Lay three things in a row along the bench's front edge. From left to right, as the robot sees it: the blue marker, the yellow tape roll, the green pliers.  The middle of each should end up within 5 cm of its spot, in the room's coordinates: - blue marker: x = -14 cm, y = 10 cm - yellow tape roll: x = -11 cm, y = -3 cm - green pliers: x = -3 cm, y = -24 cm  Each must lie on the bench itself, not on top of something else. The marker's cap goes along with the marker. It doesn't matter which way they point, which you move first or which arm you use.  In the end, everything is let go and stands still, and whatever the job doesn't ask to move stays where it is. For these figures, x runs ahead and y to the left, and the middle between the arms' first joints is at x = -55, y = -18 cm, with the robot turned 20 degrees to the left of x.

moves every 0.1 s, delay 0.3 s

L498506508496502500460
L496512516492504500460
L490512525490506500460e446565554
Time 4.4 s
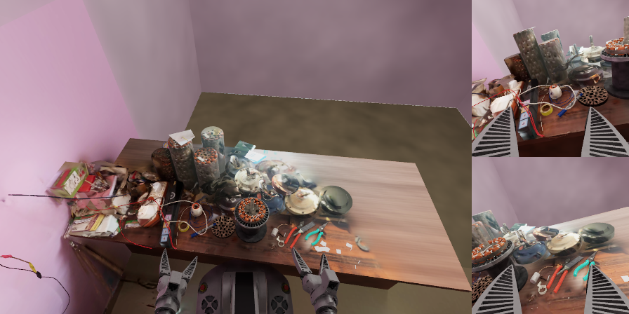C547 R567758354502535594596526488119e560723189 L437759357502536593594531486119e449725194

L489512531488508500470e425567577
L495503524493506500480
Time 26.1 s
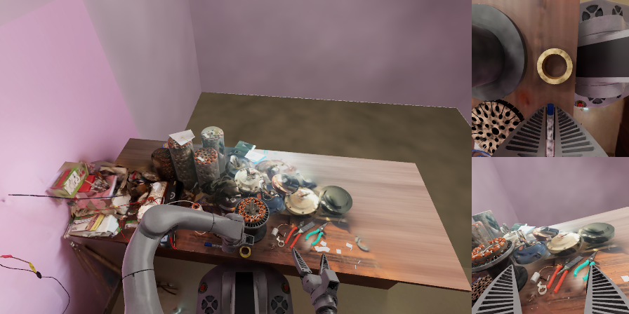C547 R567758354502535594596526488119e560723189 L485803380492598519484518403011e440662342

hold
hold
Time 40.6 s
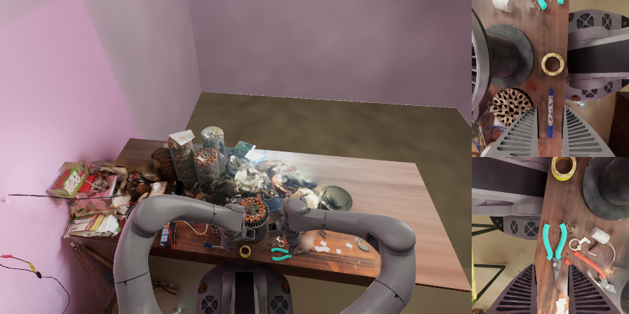C547 R555781369510600501498499600054e606678322 L485782376492598519484517403040e444638332

hold
hold
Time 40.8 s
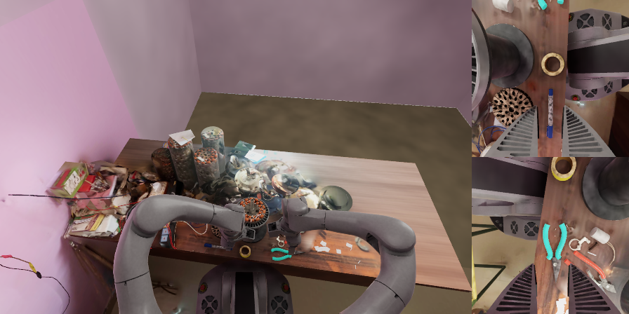C547 R555781369510600501498499600054e606678322 L485782376492598519484517403040e444638332

hold
hold
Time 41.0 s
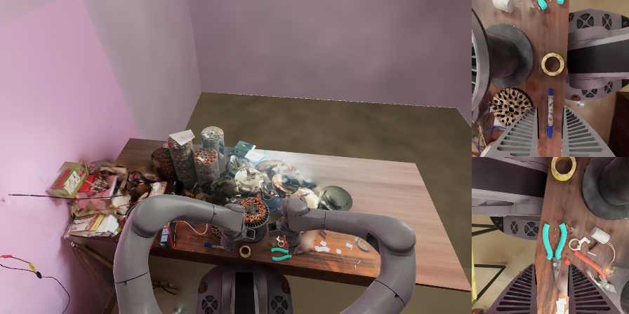C547 R555781369510600501498499600054e606678322 L485782376492598519484517403040e444638332

hold
hold
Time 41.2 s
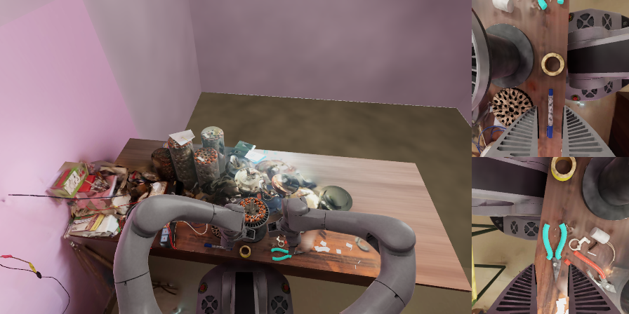C547 R555781369510600501498499600054e606678322 L485782376492598519484517403040e444638332

done
